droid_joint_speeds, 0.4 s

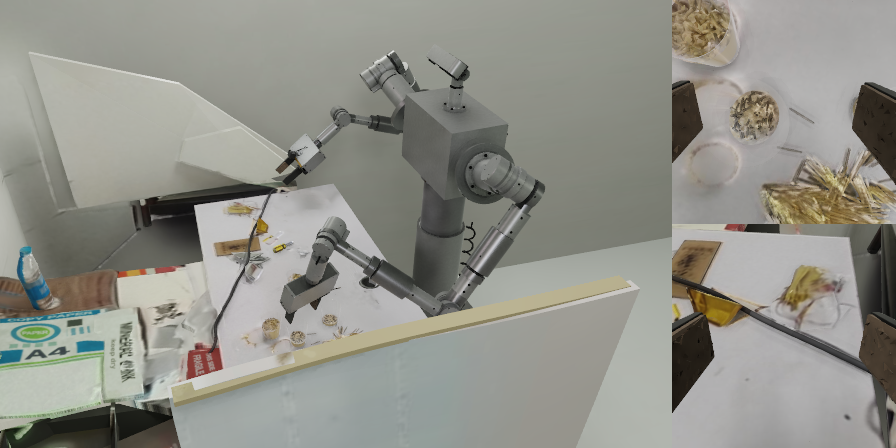R joints 61 -104 -69 -134 31 55 -9, 371 -434 140, 79 1 -62, 2 -100 0, 78. L joints 50 96 -83 -90 -37 102 29, 512 239 98, 11 -33 -94, -94 -34 1, 77. Camera 858 1476 1267, -28 -78 -56, -94 34 0

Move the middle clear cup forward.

[0.00, 0.00, 0.00, 0.00, 0.00, 0.00, 0.00, 0.00, -0.07, -0.03, -0.03, 0.15, -0.02, -0.05, 0.07, 0.01]
